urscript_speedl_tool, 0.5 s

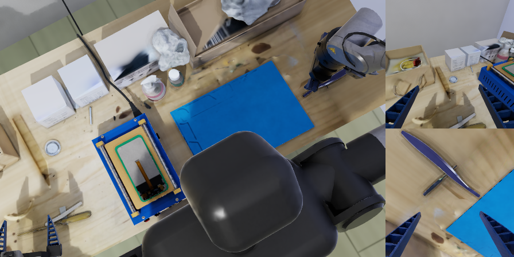R 334 1303 394, -7 100 3, -31 1 -95, 101. L -398 1178 -30, -12 24 96, 99 0 12, 101. Camera 1381, 0 99 17, 100 0 0

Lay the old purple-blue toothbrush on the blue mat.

speedl(in_tool([0.114, -0.033, -0.023, 0.05, 0.36, -0.73]), a=5) # right
rq_move(0) # right
speedl(in_tool([0.000, 0.000, 0.000, 0.00, 0.00, 0.00]), a=5) # left
rq_move(0) # left
